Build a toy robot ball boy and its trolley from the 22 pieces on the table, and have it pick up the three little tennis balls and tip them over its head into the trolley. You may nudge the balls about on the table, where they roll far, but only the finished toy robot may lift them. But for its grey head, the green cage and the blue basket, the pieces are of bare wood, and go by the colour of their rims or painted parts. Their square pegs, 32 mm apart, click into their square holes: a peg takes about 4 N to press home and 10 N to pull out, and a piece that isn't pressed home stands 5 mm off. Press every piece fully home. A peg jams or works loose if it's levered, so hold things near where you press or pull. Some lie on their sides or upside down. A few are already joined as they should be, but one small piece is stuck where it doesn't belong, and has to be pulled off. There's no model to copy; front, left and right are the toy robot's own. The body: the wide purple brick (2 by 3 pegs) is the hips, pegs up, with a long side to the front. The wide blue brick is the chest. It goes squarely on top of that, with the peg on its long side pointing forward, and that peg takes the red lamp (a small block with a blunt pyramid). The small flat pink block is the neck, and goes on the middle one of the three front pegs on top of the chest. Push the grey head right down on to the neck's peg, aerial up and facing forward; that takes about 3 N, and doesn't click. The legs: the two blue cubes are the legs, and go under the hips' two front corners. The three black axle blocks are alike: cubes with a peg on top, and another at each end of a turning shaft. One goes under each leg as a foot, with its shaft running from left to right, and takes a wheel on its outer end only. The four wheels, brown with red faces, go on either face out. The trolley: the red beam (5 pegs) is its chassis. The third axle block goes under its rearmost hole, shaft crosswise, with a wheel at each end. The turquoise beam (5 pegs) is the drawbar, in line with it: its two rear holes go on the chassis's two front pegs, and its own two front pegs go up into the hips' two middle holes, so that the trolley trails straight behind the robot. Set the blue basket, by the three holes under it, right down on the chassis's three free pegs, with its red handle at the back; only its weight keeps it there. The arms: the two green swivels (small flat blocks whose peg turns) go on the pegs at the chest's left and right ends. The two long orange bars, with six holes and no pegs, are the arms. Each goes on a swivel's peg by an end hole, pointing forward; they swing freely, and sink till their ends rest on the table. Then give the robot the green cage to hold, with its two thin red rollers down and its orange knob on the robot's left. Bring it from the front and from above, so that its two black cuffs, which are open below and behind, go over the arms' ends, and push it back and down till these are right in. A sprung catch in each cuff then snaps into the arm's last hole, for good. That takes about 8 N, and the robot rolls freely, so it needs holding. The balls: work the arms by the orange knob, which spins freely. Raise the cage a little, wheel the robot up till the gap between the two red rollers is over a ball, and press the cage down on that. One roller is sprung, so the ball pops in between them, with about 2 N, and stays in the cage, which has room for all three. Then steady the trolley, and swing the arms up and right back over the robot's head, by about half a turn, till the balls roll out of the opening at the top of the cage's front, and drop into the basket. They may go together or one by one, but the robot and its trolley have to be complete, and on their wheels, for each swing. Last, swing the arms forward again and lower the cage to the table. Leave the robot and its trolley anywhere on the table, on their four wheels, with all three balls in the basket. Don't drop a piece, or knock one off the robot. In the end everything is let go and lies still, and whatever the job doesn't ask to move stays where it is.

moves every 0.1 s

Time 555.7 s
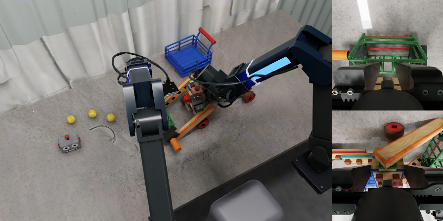C554 R530728426479587546407497463063 L489733416525597507460504592026

L507506502
L506505502
L505504503
L505504502
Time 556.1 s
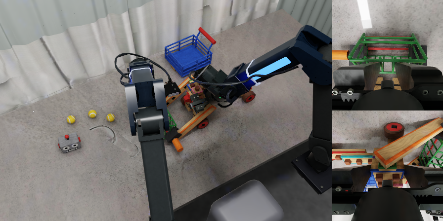C554 R530728426479586546407497463063 L491734417525597506460504591026

R498500499499500500490 L508505502
R496500498499499501490 L511507502
R493499498499498502490 L513508501500501499490
R490498496498497503490 L515509500499502498490
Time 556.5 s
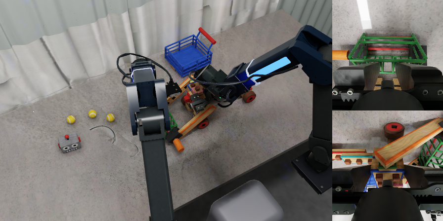C554 R530728426480587545407497464063 L492735417524597506459504591026

R487498495498497505490 L517512500499502497490
R484497494498496506490 L520514499499502496490
R482496494498495506490 L519512498499502496490
R482496494498495507490 L515508497498502496490
